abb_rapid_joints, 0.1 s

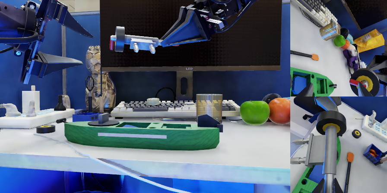R joints 15 106 92 -46 -53 -83, 387 -57 197, 6 85 -53, 91 17 37, 10. L joints -19 81 35 36 28 -55, 370 100 181, 68 -71 -17, -22 -42 88, 50. Camera -33 -16 111, 100 0 -4, 0 -100 0
T_ROB_R: MoveAbsJ [15.3,105.5,91.8,-46.2,-52.8,-83.3], vmax, fine, tool0;
T_ROB_R: g_MoveTo 9.9;
T_ROB_L: MoveAbsJ [-19.2,81.1,34.9,36.2,27.6,-55.5], vmax, fine, tool0;
T_ROB_L: g_MoveTo 50.3;

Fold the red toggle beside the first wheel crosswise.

T_ROB_R: MoveAbsJ [15.9,106.7,95.5,-50.3,-48.8,-100.5], vmax, fine, tool0;
T_ROB_R: g_MoveTo 0.0;
T_ROB_L: MoveAbsJ [-15.2,79.5,44.2,16.9,37.3,-35.9], vmax, fine, tool0;
T_ROB_L: g_MoveTo 44.9;
